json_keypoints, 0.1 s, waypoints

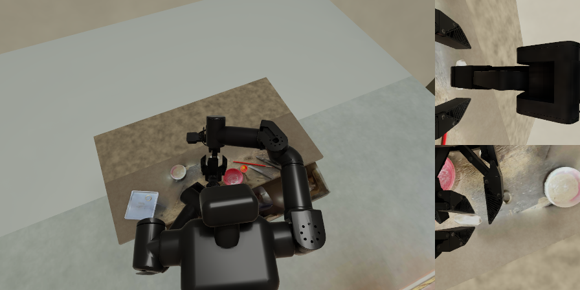R 483 11 62, 0 0 -100, 100 -8 0, 23. L 487 14 56, 90 -7 -43, -9 -100 -1, 83. Camera -120 29 1254, 49 -3 -87, -7 -100 -1
{"right": {"points": [483.5, 11.0, 181.6, 462.0, 13.2, 61.7, 504.9, 9.6, 61.6]}, "left": {"points": [378.3, 23.0, 107.5, 482.1, -37.3, 56.1, 490.9, 65.3, 56.7]}}

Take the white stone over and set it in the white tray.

{"right": {"points": [483.6, 10.7, 181.5, 473.6, 12.0, 61.5, 493.5, 10.3, 61.5]}, "left": {"points": [379.8, 22.7, 110.3, 483.9, -37.9, 59.5, 492.5, 65.2, 59.5]}}
